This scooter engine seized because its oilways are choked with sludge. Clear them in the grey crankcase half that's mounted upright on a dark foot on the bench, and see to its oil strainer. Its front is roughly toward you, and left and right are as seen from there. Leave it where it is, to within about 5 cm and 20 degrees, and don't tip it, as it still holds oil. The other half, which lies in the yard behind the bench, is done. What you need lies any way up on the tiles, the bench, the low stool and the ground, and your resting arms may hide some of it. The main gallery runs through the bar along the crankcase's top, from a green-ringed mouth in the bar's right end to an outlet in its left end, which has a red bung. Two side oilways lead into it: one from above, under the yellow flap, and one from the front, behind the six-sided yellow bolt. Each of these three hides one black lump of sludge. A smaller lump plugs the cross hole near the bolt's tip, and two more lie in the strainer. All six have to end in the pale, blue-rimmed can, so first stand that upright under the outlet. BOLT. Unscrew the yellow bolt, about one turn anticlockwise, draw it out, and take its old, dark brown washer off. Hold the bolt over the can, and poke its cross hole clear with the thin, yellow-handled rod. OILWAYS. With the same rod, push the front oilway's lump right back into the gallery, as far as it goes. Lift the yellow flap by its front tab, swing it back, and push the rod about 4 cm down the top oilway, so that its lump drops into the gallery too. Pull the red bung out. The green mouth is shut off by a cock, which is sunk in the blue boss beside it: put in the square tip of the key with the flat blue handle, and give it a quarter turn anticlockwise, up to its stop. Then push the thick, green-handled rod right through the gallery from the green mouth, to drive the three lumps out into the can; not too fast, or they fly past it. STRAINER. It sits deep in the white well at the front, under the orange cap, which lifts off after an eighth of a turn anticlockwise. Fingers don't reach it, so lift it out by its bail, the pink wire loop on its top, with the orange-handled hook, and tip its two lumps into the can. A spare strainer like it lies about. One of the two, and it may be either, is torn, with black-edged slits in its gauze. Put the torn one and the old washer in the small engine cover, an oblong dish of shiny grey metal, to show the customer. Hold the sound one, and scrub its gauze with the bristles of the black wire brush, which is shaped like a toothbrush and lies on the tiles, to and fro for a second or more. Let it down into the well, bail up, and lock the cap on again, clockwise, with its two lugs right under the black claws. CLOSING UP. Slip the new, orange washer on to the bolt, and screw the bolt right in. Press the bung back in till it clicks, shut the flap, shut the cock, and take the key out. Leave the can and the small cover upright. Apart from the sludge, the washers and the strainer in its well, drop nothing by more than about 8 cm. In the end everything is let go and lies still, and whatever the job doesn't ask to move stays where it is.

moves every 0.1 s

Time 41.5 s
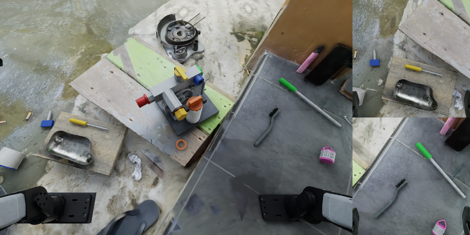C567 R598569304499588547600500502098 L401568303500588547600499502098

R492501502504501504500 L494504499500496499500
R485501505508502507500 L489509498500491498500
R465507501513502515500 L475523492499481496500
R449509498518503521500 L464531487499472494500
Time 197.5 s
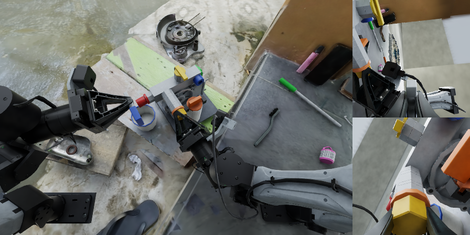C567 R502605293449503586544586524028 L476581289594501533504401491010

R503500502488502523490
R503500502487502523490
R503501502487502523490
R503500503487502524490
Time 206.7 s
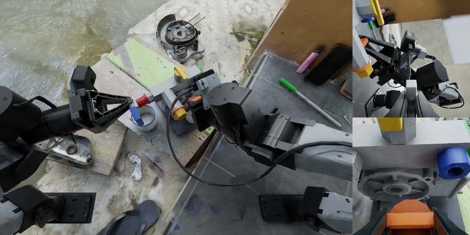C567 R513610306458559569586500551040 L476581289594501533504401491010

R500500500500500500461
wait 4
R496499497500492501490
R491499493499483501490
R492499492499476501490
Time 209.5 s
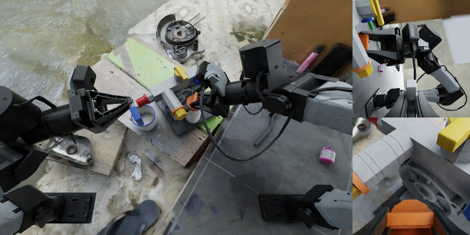C567 R512608305421559518525503597040 L476581289594501533504401491010

R499490500
R499491500
R499493500
R500495499
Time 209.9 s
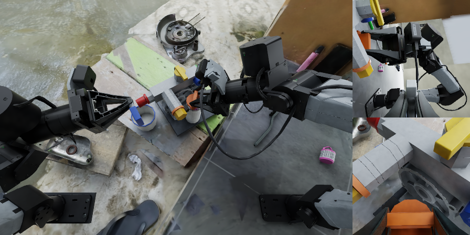C567 R512607305421559518525502597040 L476581289594501533504401491010

R500496499
R500496499
R499497499
hold
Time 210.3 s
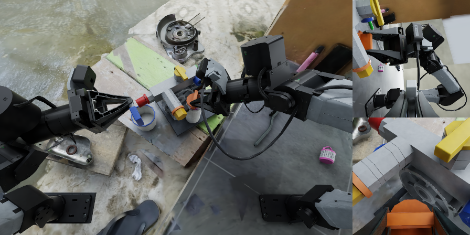C567 R512606305421558519524502597040 L476581289594501533504401491010

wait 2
R505498497
R510496495498498500490
R523495498499498500490
R536496504500499501490
R540498506
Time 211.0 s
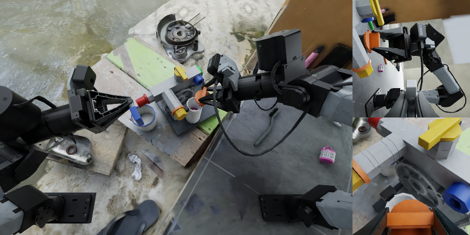C567 R520603307420557520525501597040 L476581289594501533504401491010

R534509510503503501490
R527521513504507500490
R521527514504508500490
R510535514503510500490
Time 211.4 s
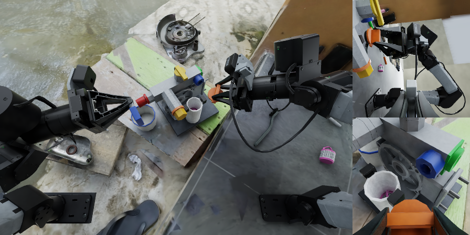C567 R529606311421556527531498595040 L476581289594501533504401491010

R501539515502511501490
R496546513500512501490
R495540511499511500490
R496533508499508500490
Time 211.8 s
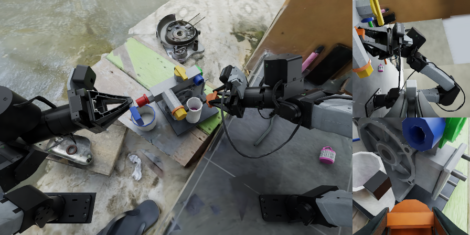C567 R528618312424556533538498592040 L476581289594501533504401491010

R498526507500505500490
R500528504498504499490
R500530500496503498490
R500528498496502498490
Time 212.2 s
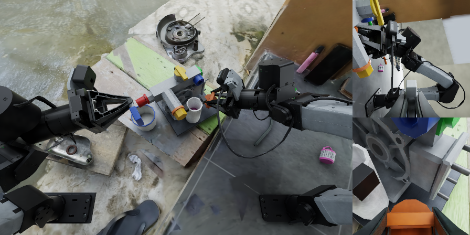C567 R528622314424555534540498592040 L476581289594501533504401491010

R500525497496502499490
R501524496496502499490
R502524495496502498490
R502523495496502498490
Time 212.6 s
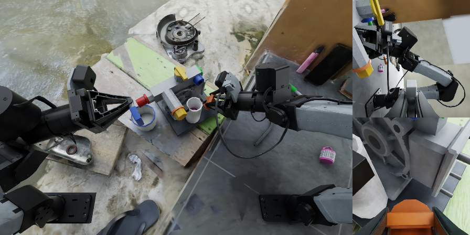C567 R527626314424556534540499592040 L476581289594501533504401491010

R502524495496502498490
R502522495496502498490
R502519495496502498490
R501516495497502498490
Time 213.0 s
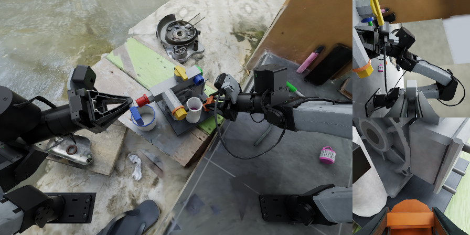C567 R528628314424556534540500592040 L476581289594501533504401491010

R502516495497502499490
R502516495497502498490
R502516495496502498490
R502513496496501498490
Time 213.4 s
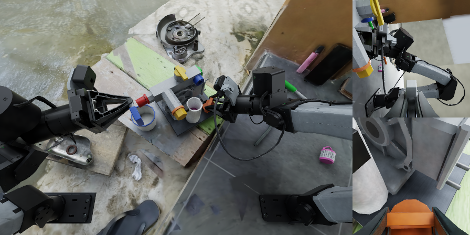C567 R528629313425557533541500591040 L476581289594501533504401491010

R501508498
R501504499
hold
hold
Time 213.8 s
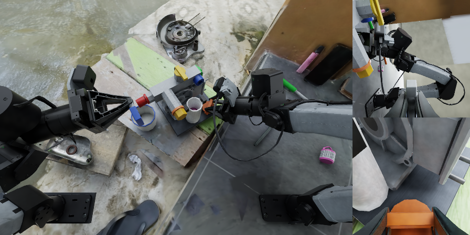C567 R528631313426558533541502591040 L476581289594501533504401491010

hold
R500500500500500500521
R500500500500500500521
R500500500500500500520
hold
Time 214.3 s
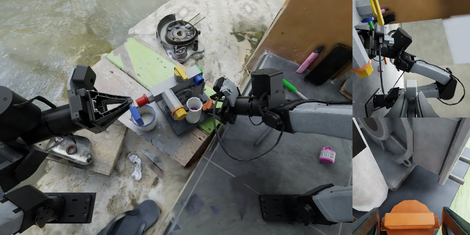C567 R528631313426558533541501591060 L476581289594501533504401491010

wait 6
R504499495498499500500 L502499502
R508497491497499500500 L504498504501499499491
R516488483493500503500 L509498507
R522477477491500507500 L512495508
R520463475488502513506 L518493512
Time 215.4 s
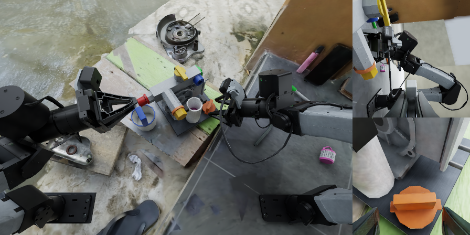C567 R533628309425558531543507590061 L478584290594503533505400493010

R512457472484504517506 L522487515503499498491
R502459468478505522500 L525485517504499497491
R496460467473506525500 L526485517504499497491
R493463470471508527500 L525487517504499497491
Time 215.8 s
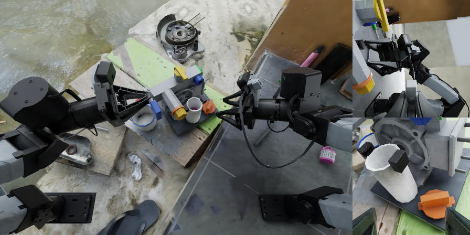C567 R534615302416547528545530584065 L486584294594503533506400494010

R491462473470509528500 L526487517503499497491
R489459478471509529500 L526488516503499497491
R486455483473510530500 L527488516503500498491
R483452487474510530500 L523489514503499498491
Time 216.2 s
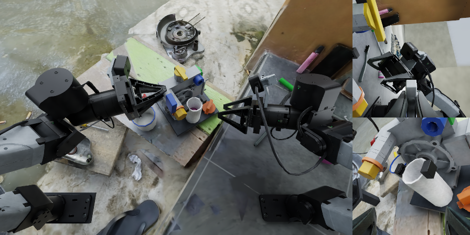C567 R532607295409532527542564564065 L494584299595504532506400494010

R481451489475510531500 L519489513503499498491
R479450494475511531500 L514489510503499498491
R479451498475512531500 L512490508503499498491
R478451502475513531500 L508490506503500498491
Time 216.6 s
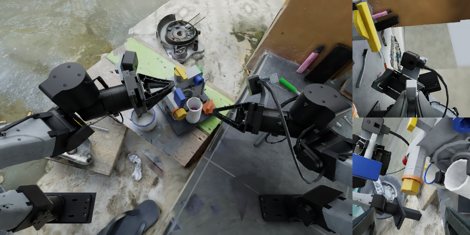C567 R524597291405516528526588539065 L498584301594504533506400494010

R479451504475514530500 L506490504503500498491
R480455503477513528500 L504490503503500498491
R482461503479511525500 L504490503503500498491
R487470504483509520500 L504490502503500498491
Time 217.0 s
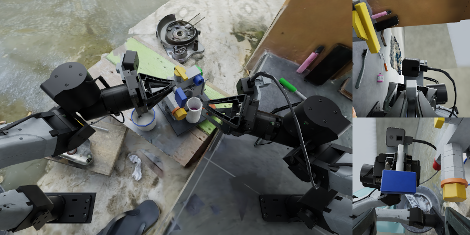C567 R515588288405502533507599514065 L499584302594503533506400493010

R492476505487508515500 L504491502503500498491
R497480506493507511500 L503492502
R500482506499505508500 L502496501
R502483506502504506500
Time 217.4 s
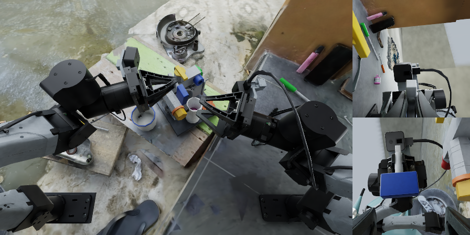C567 R514586288407499536500600503065 L499582302594501533504400491010

R502485505503503504500
R502486504504503503500
R502486504504503503500
R501487503504502503500
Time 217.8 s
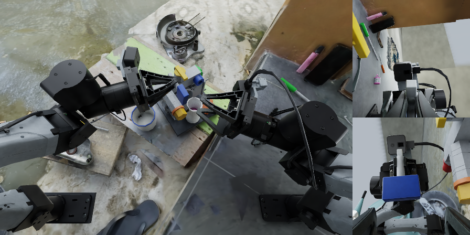C567 R514585289408498538499600502065 L499582302594501533504400491010

R501488502504501502500
R500489501503500502500
R500492500
R500496500
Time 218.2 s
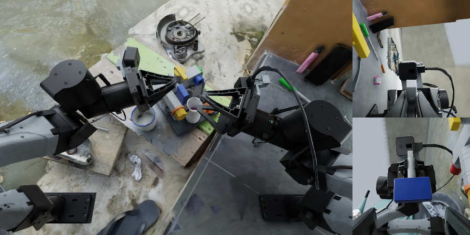C567 R514582290408495539496600505065 L499582302594501533504400491010

hold
hold
hold
R496499504501502501500
R491496507503505503500
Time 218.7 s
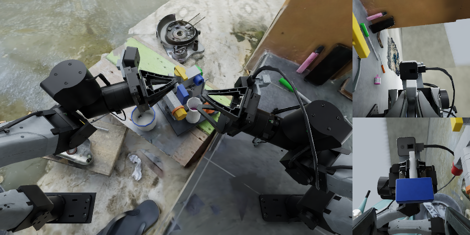C567 R513582290408494540496600506065 L499582302594501533504401491010

R484498509502505504500
R482501509502505503500
R485501509501505503500
R488499507501504502500
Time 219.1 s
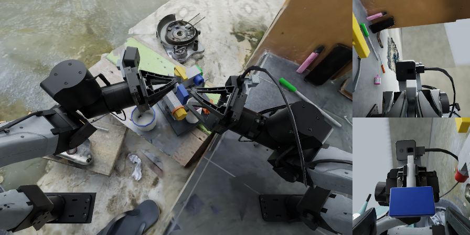C567 R508582292410491542494600507065 L499582302594501533504401491010

R490499506501503502500
R491501505
R491504504
R492505503
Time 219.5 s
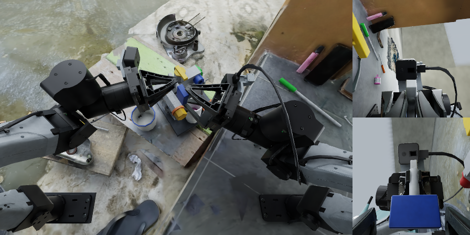C567 R505582294411490544492599508065 L499582302594501533504401491010

R492503503
R492503503
R493503502
R495505501
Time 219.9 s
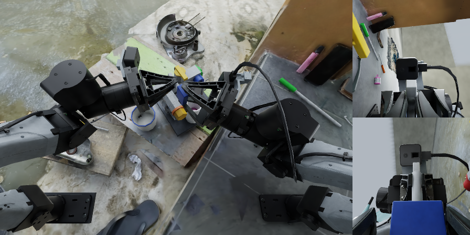C567 R504581295411489544492599509065 L499582302594501533504401491010

R497506500
R498507500
R498507499
R497507499
R498506499
R499505500
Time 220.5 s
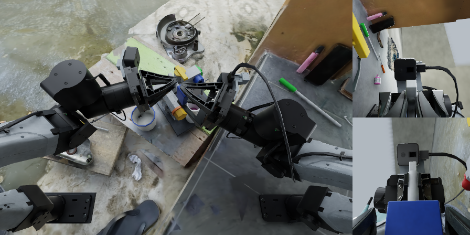C567 R503582294411489544492599508065 L499582302594501533504401491010

R500503500
R500502500
hold
hold
R500501499500500499460
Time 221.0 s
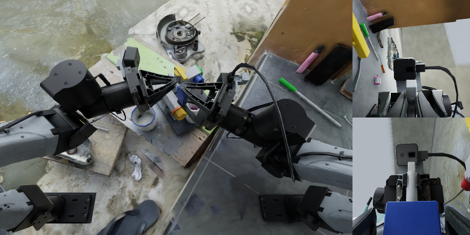C567 R503582295411490544492599508065 L499582302594501533504401491010

R500501500500500499460
R500501500500500500460
R500500499500500500460
R500500499500500500460
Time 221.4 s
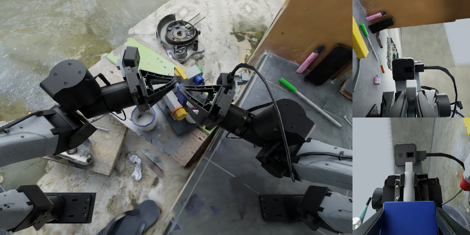C567 R503582295411490544493599508046 L499581302594500533504401490010

R500500499500500500460
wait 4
L500501500499500500527
L500501500499500500527
L500501500499500500521
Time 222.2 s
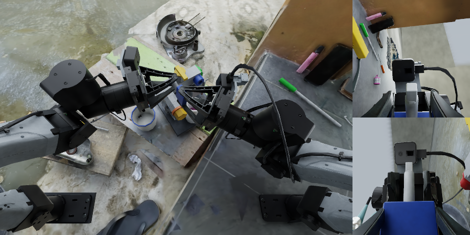C567 R503582294411490544493599508046 L499581302594500533504401490035

R502500501
R502500502
R502500501
R502500501
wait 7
R503503499499497499490 L494504496500501502500
R506506498498495498490 L489507492499503504500
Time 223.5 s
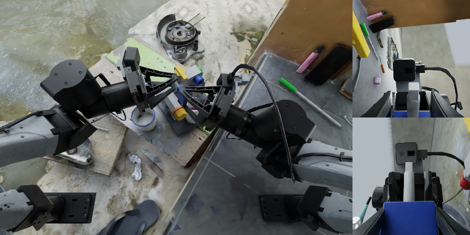C567 R503583294411490544493599508046 L499582302594502533504400492036

R517511499497493496490 L474514487505505510500
R525515500496491495490 L461517482511508516500
R537520503495491494490 L458518484519509522514
R543524504494490494490 L463520485524511526514
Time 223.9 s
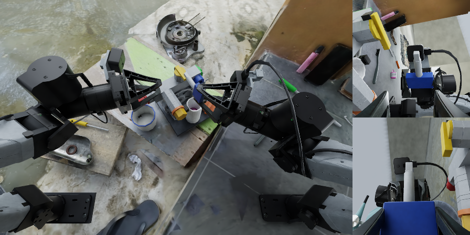C567 R512585297410493542496600507046 L490584300594510531515402485042

R541531503494490494490 L471525486527513530508
R535535501495490494490 L474525490529514532500
R526539500495491495490 L475518492532514532500
R521540502496494495490 L475516493533514532500
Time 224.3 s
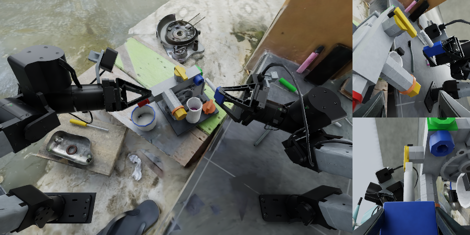C567 R529597302408503540503600498046 L482591299590533527542421455050

R508530504498495497490 L474515493534514532500
R498519507500496499490 L472515497534513533500
R491509507502497500490 L472514499534512532500
R489502508503498500490 L472512501534511532500
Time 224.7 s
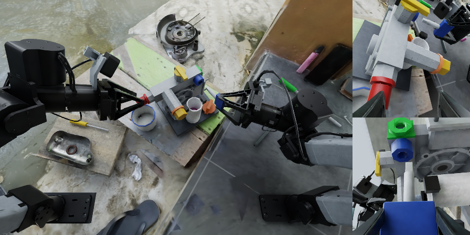C567 R530606303408508538505600493046 L475596298581551529554454430050

R490495508504498501490 L474509500533511529500
R490495508504498501490 L477506500531511527500
R492497506503499501490 L482502500525509521500
R494498504 L487500500520508516500
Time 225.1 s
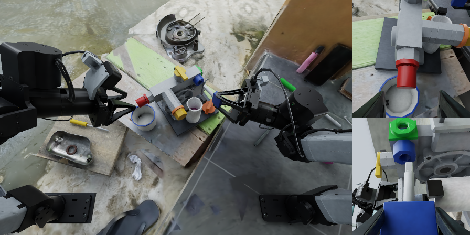C567 R529606304407507537505600495046 L470599298571561536555485418050

R495497503 L492497499513505510500
R496498504 L495496499509504506500
R496498504 L497495498506502503500
R496499504 L498494498504502501500
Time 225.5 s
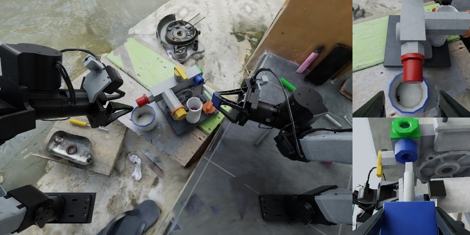C567 R528606305407506536505600496046 L468600299567564539553497415050

R496499503 L499493498503502500500
R498498503 L499494497503502499500
R499499502 L500494498
L500495499
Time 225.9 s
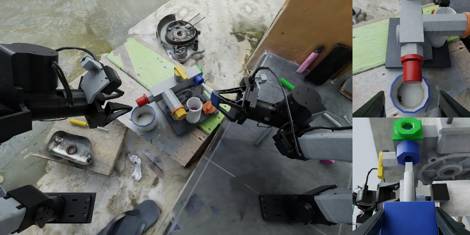C567 R527605305407505536504600497046 L468598298567563540552499414050

hold
hold
hold
hold
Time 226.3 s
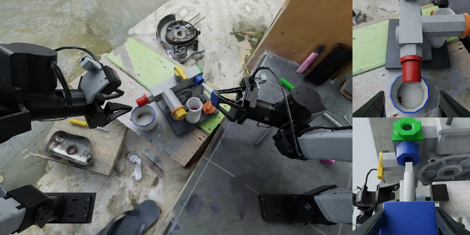C567 R527605305407505537504600497046 L468598298567562540551500414050

hold
hold
hold
hold
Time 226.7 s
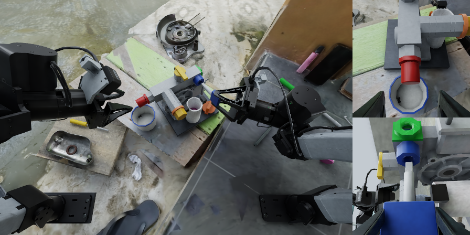C567 R527605305407505537504600497046 L468598298568562539550499414050

R499500501500501500490 L503503503501499500500
R498500501500502500490 L505505507502498499500
R497500501 L511514511
R497499501500503500490 L516525512500498500500
R498499501 L518529512
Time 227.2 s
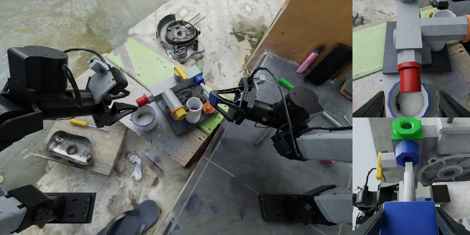C567 R526605305408506538505600497046 L472602300569562539550499413050

L516525512499498501500
R501499502 L513516512
R500499502 L511512510501497500500
R500499502 L506508507501497500500
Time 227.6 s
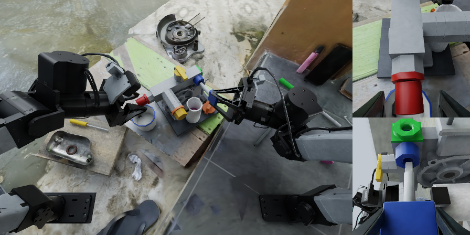C567 R526605306408506539505600497046 L476607302569562538549498413050

R499499503 L503506505501497501500
R499499503 L500505504501497501500
R498500503 L500506503
R499501502 L499506502
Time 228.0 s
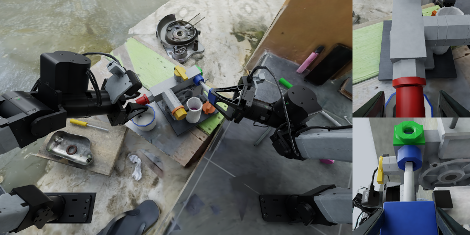C567 R525605307408505539505600497046 L476607303568562539550499413050

L499507502
L499507501
L499505501
L500502500
